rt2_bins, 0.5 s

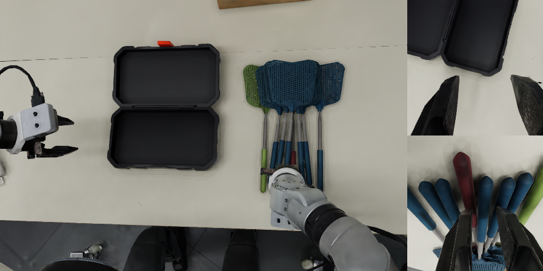R 259 -226 25, 37 -3 -93, 10 100 0, 22. L 307 181 186, 14 -55 -82, -97 -23 0, 48. Camera 145 -201 864, 22 17 -96, 2 -98 -17

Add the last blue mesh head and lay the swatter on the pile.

0 124 128 144 126 129 127 173 128 128 128 128 128 128 103
